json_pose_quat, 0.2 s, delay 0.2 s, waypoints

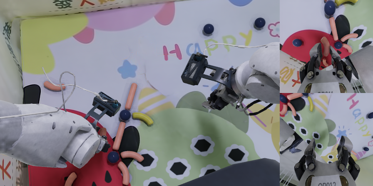R 367 -175 193, 20 28 -94, 81 -58 0, 74. L 317 135 73, 19 -16 -97, -65 -76 0, 24. Camera 116 50 1042, 31 -5 -95, -15 -99 0
{"right": {"position": [0.367, -0.175, 0.193], "rotation": [0.079, -0.875, -0.452, -0.154], "gripper": 0.074}, "left": {"position": [0.317, 0.135, 0.073], "rotation": [0.042, 0.930, -0.346, 0.117], "gripper": 0.024}}

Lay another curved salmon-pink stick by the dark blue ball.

{"right": {"rotation": [0.080, -0.875, -0.452, -0.153]}, "left": {"position": [0.250, 0.136, 0.072], "rotation": [0.052, 0.905, -0.408, 0.108], "gripper": 0.007}}
